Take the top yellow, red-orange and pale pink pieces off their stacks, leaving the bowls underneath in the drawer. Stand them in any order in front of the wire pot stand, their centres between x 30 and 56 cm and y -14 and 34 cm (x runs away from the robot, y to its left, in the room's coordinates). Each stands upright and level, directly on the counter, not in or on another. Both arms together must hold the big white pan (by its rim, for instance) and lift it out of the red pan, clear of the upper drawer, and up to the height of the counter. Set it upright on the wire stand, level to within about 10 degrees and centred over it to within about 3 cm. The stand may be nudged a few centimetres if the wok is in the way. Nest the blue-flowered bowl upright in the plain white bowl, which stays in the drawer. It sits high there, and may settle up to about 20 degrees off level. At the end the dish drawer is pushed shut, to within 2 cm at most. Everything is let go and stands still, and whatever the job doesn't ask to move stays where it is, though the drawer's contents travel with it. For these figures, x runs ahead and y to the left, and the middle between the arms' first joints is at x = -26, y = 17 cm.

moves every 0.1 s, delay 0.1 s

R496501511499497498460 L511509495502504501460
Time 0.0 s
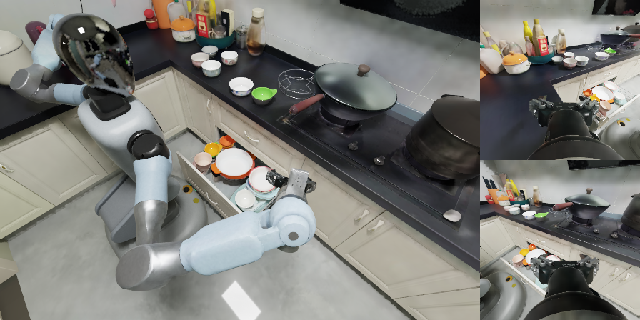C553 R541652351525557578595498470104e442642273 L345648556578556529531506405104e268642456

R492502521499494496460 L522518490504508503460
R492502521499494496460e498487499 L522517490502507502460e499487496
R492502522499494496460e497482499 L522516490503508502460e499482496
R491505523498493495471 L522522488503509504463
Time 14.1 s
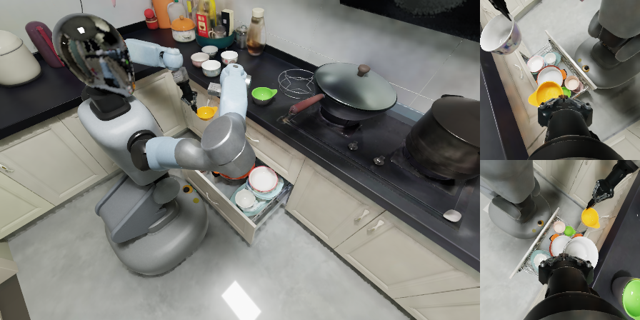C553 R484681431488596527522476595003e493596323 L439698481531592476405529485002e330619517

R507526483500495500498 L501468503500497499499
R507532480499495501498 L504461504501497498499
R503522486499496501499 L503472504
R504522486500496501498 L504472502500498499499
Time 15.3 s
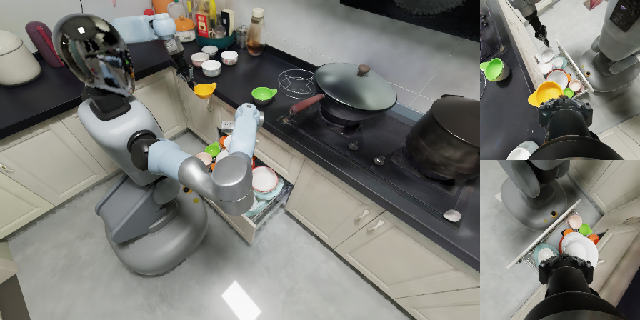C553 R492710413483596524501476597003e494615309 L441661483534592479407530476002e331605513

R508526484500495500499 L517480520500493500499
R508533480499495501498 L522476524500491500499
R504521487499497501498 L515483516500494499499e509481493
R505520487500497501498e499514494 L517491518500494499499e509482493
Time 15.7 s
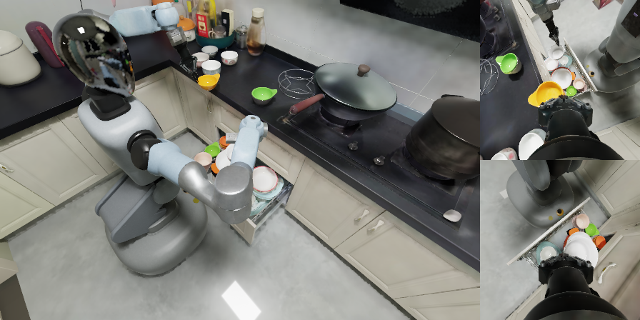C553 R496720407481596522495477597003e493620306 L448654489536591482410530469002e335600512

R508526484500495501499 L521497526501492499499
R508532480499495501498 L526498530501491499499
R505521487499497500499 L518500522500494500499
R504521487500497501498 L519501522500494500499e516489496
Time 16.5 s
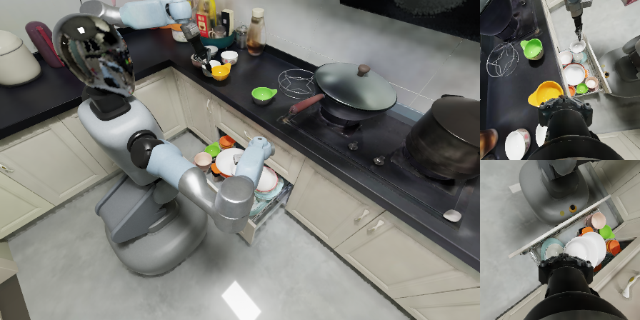C553 R502739395479596519482477595003e493627304 L465653506541591491418532453002e348592509

R507525486500495500498 L523501525500492500499
R509530481499495500498 L527502530500491499499
R504522485499496501498 L518502522500494499499
R504523487499497501498 L518501522500494500499e519493495
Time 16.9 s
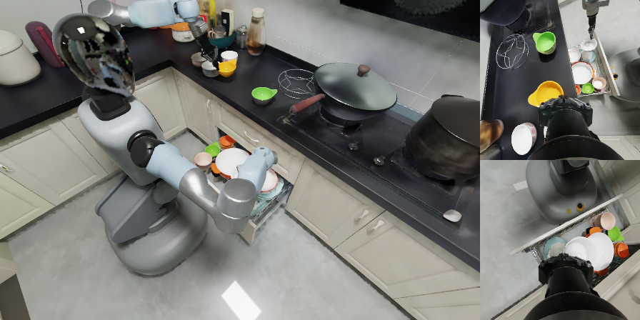C553 R505748390477596518475476594003e494628305 L474653515542590494423533446002e356591509

R505529489500497500499 L523501526500492499499e525493494
R505535485499497500498 L526500532502491499499
R502525488498498501499 L517501524501493500499
R502525491498498501498 L518501522500493500499
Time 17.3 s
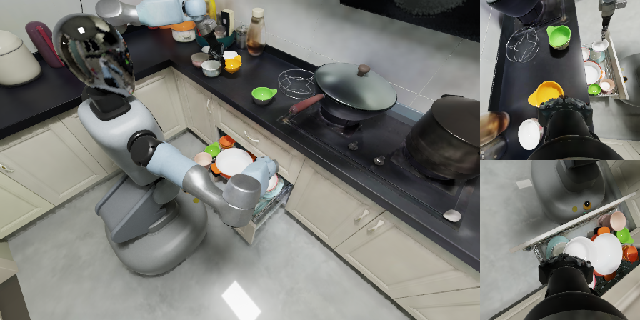C553 R507759386476596517471476593003e497628310 L483653523543590499428534439002e365590507

R503531495 L522501527500492499499
R502537493 L525502530500491499499
R501526494 L518502522500494499499
R500526496 L518503523500494500499
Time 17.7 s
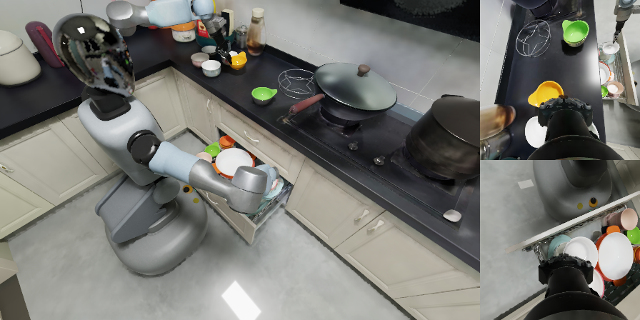C553 R508771384475596516470476593003e503628319 L491653532544590503435534433002e375592506

R501531501e514505530 L522503527500492500499e532505493
R500534499e515508533 L525505528500492500499e536508492
R500526496 L517503524501494500499
R501523496 L510510517500496500499
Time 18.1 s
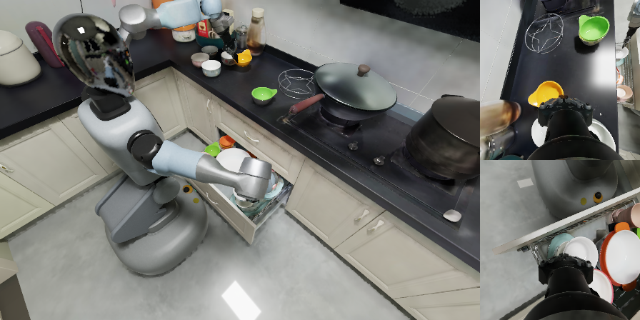C553 R508782384476596517470476593003e507631329 L500655541543590507441534427002e386594504

R502520501 L507515511499497501499
R502518501 L506518508498498502499
R501515500 L505514506
R501512501 L503511507499498501499
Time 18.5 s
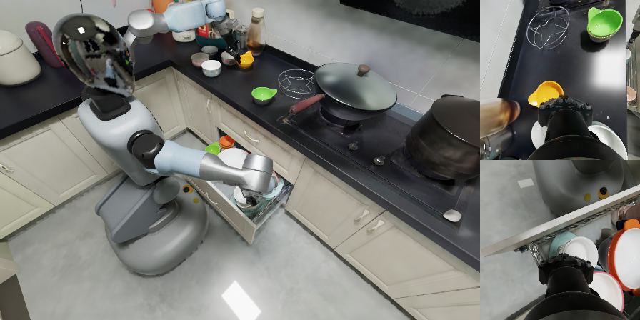C553 R509789385476596516470477593003e509634334 L503660543542591506442532425002e392598503

R501510502 L503509505
R500508502 L503508503499499501499
R500507501 L502507503
R500506501 L502506504
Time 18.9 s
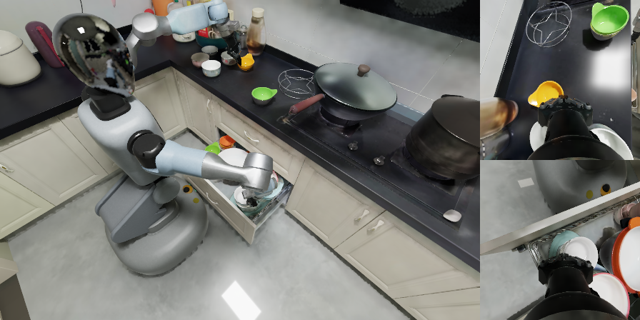C553 R509793385476596516470477593003e510637337 L504663545541591506442530424002e395601503

R500506501 L502506504499499501499
R499506501e502501509 L502506503
R499505501e502500509 L502505503
R500503499 L500503503
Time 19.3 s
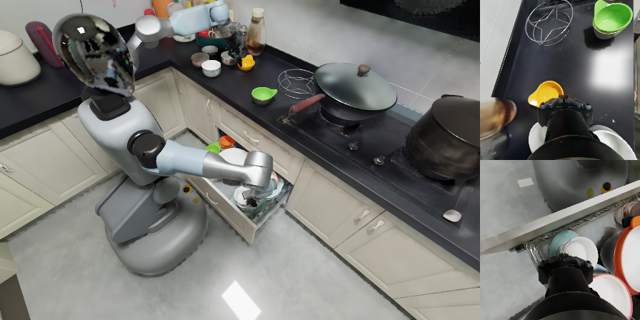C553 R509794386475596516470476592003e511637339 L504665545540592505443529423002e397602502

R501501499 L500502502
hold
hold
hold
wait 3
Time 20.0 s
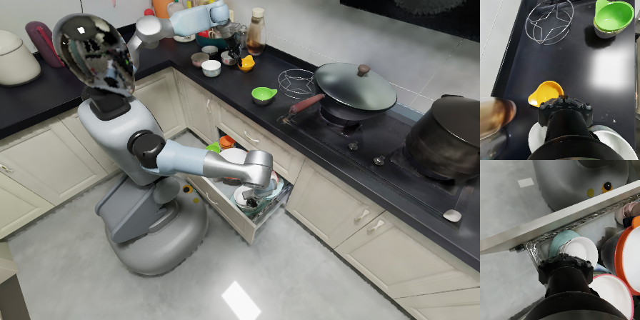C553 R509795385476596516470477592003e511638340 L504665546540592505443529423002e397603502

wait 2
R500500500500499500518 L500500500500500500540
R500500500500499500518 L500499500500500500540
R500496499500500500515 L494486498500500500540
R500492498500500500505 L488473495500501500538
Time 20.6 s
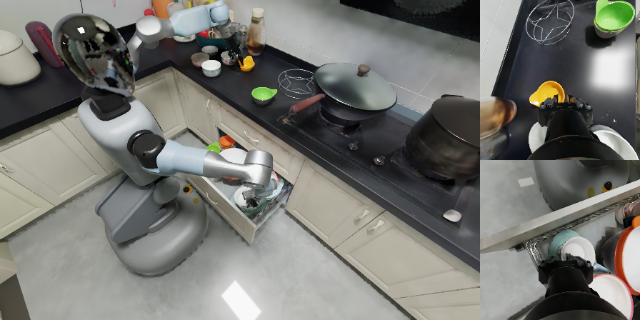C553 R510794386476596517470476592019e511637340 L504664545540592505443529423041e396601502

R500492497 L488473496500501500526
R500492496 L485485487500502500514
R500491496 L479495476500503501500
R501490496 L476494468500504501500
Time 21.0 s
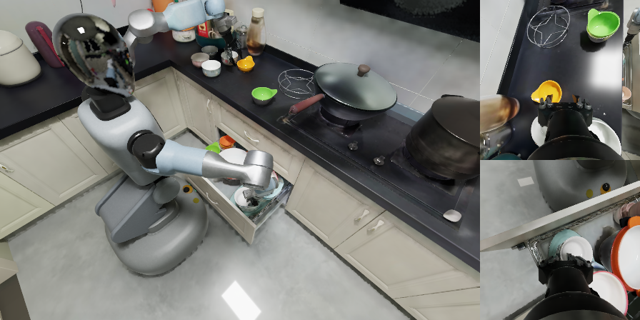C553 R511791386476596517470476592020e510635337 L497657542540592505442529424066e388596503

R501488496 L478496464500506500500
R501487495 L479499464500506500500
R501487495e498488495 L478501465500505500500e468483498
R499492496e499491501 L487500475500504500500e482486495
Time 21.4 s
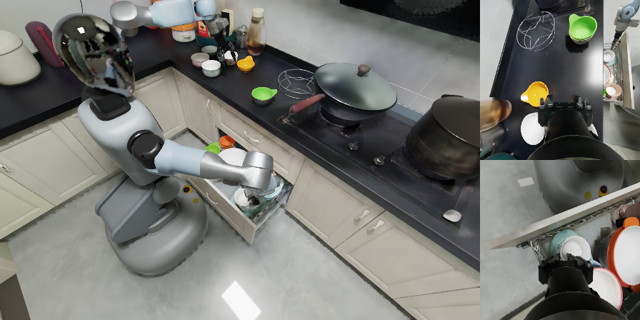C553 R512786385476596517470476592020e509632335 L489656529541591502437530428066e374590505

R499491499 L483501478500504501500
R499489500500499500500 L480502475500504501500
R501486500 L477501468500504501500
R499492498 L486501477500503500500
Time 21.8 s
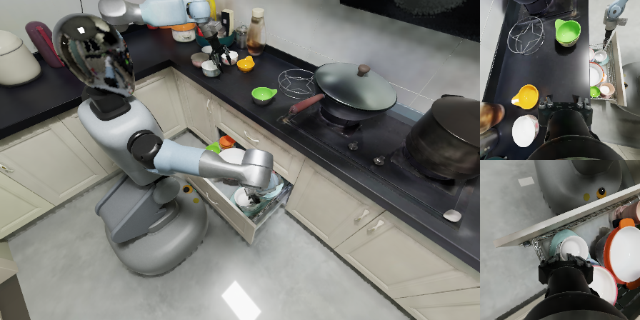C553 R513781385477596517469476592020e509628334 L481656520540592500434529431066e365585504

R498492501500499498500 L486500477500504500500
R497490502 L481500473500504500500e479487491
R497488505501499498500e498489498 L478499467500505500500e476485489
R498493503e499491501 L484501480501504501500
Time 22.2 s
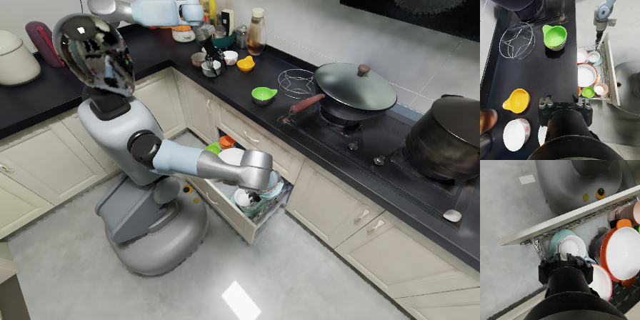C553 R514778387480596517468477592020e508626332 L474656510540592498430529435066e358583503

R495495505500499498500 L484502480500503500500
R495494508500499497500 L481502474500504500500
R494492510501498496500 L477501467500505500500e477489489
R495495506 L486500477500504500500e487487487
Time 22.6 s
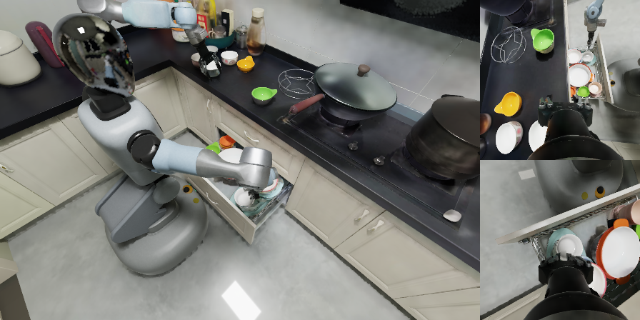C553 R513775390484597518465477591020e507623332 L468657501540591496427529438066e350580501

R494497506500499498500 L484502480501503501500
R495498507500499497500 L482505475500503501500
R493496511501498497500 L478506467500505500500
R495497507 L486504478500503500500e488492489
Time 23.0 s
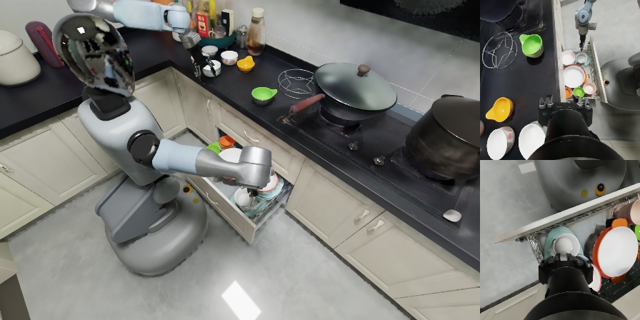C553 R512774393488598519463478590020e507622332 L461659492540592494425529441066e345577497

R495497508501499498500 L489510478499503501500e494490489
R496497510501499496500 L489518478500503501500
R493496512501498496500 L486524472499504501500
R494497508 L490515481
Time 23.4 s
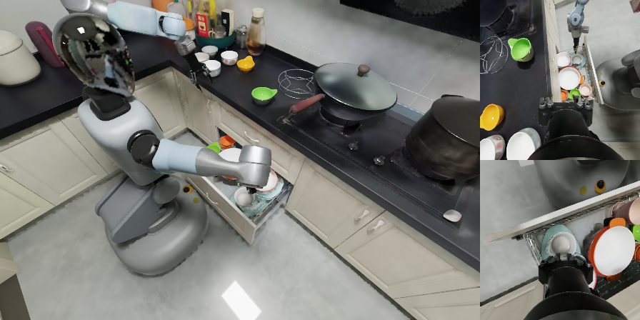C553 R511773397493598520461479590020e507622333 L457664483539592492422528444066e342576495

R495497508500499498500 L494519484499502501500e503493494
R496497510500499496500 L498526483499502501500e509493495
R493496512501498496500 L495535481499502502500
R494498507 L496523487
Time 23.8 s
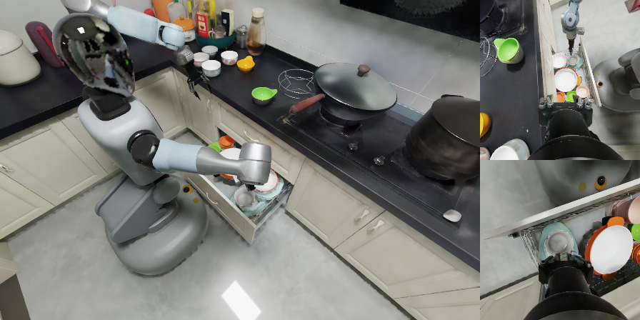C553 R511771401498598521459480589020e508621334 L456673477539592490421527445066e344575495

R495498506500498498500 L496524488498502502500
R496497509500498496500 L500529487498501501500e517498500
R493496512501498496500 L499537483497502502500e522499501
R493498507 L497525489
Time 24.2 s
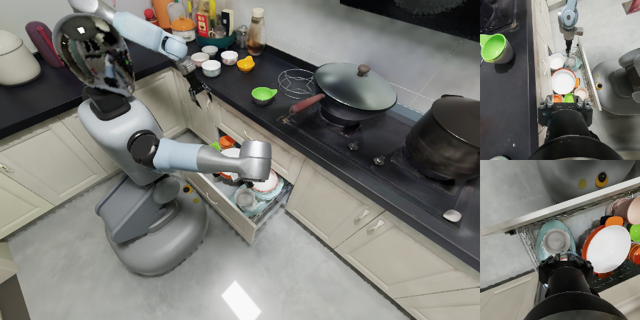C553 R510770405502598522457481588020e508621336 L456684473538592487420525446066e349576496

R494498506500499498500 L498524489
R495498509500499497500 L500529487498501501500
R493497512501498496500 L497536482497502502500
R494498506 L499523488
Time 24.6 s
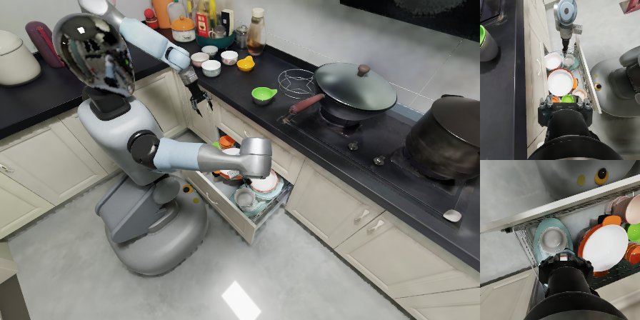C553 R509769409507597523455482588020e509620339 L457695469537592485419523446066e356578498

R493498506500499498500 L498523487498501502500e518504502
R495497509500499497500 L501529486e522507504
R493497512501498497500 L498537484498502502500
R495498507 L497524487498502502500
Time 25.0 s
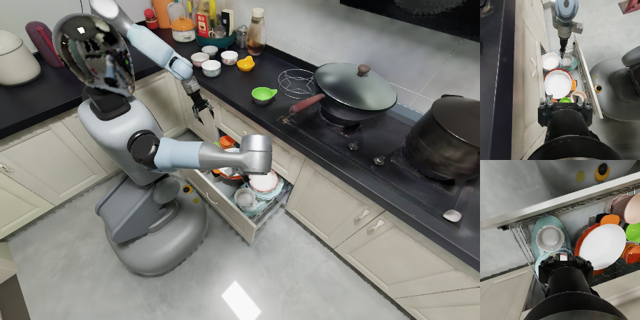C553 R508768412511596524453483587020e510620342 L457705464535592482418521446066e363581501

R495499507500498498500 L498523489498501501500
R496499510500498496500 L501528487498501501500
R493499512501498496500 L498536483498502502500
R494500507e501505504 L499523489
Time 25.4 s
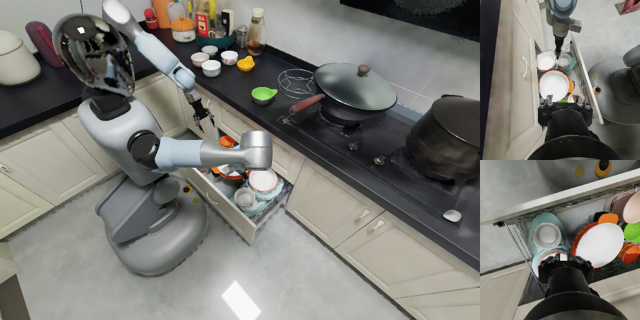C553 R508767417515596525451485586020e510621346 L457716459534592480417519447066e371587503

R495501507500499498500 L500522489498501501500
R497502510 L502528488
R495502513500499497500 L500535484498502501500
R498501508 L499522489e513520508
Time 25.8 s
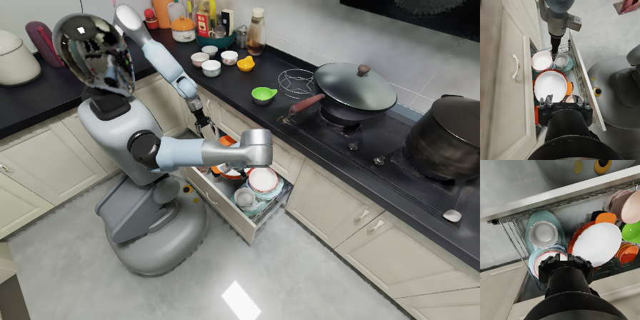C553 R507768421518595526450486586020e511622350 L458727455533592477416517448066e379593506

R496504507500499499500 L500522491498501501500e511522509
R498506508500499499500 L503528489
R498506511500499498500 L501535486498501501500
R499504507 L500522490
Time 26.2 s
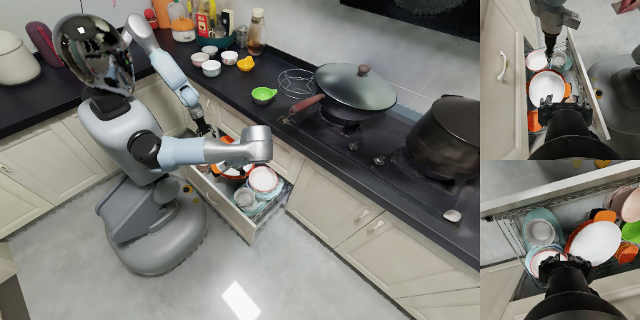C553 R506769425520594527449487585020e512624355 L458737450532591475416515449066e386602508

R499506506 L500523493
R500508508 L502530492499501500500e512530507
R500509510500499499500 L498537489e513538509
R500506507 L501522493
